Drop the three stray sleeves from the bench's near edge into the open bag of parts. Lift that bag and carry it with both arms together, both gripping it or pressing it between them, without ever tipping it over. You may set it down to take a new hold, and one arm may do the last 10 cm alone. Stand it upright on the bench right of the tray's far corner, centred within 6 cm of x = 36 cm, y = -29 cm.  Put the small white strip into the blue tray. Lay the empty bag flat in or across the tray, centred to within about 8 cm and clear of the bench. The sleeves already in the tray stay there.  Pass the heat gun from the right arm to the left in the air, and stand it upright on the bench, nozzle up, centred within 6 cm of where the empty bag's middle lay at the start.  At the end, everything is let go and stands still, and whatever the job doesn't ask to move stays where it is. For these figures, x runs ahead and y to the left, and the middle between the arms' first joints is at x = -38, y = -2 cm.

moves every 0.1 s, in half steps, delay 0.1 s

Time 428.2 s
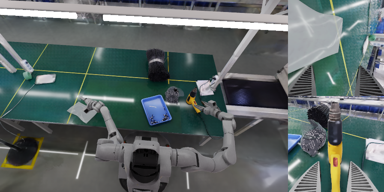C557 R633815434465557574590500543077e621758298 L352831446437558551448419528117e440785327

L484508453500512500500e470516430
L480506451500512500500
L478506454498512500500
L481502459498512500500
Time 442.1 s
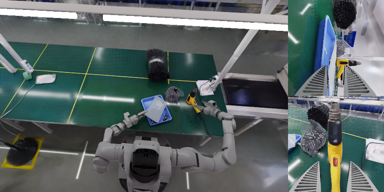C557 R633815434465557574590500543077e621758298 L509828417580514558512401508044e419785293

L463498467
L463496463
L465482463
L467468465
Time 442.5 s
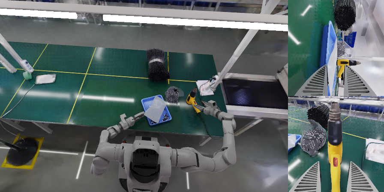C557 R633815434465557574590500543077e621758298 L501827412580514558512401508045e415783289

L475434468
L480404472
L494436478
L505482486
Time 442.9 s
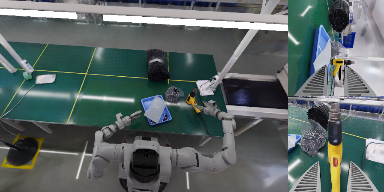C557 R633815434465557574590500543077e621758298 L495814408580514559512401508045e412780282

L507498491
L506496494
L506496494
L506496494
L504496496
L502498498
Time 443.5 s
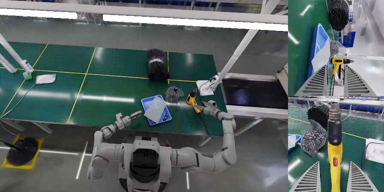C557 R633815434465557574590500543077e621758298 L495813407580514558512401508045e412780281

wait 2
R495518514
R488534527
R485532537502500500494
R487524537504500500494
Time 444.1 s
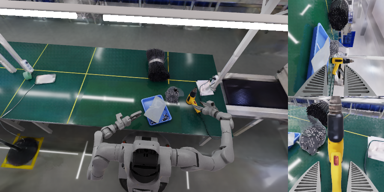C557 R631821436465558573590501543076e619760301 L495813407580514558512401508045e412780281

R492518529
R494514525502500500495
R494512521500500500494
R493508519
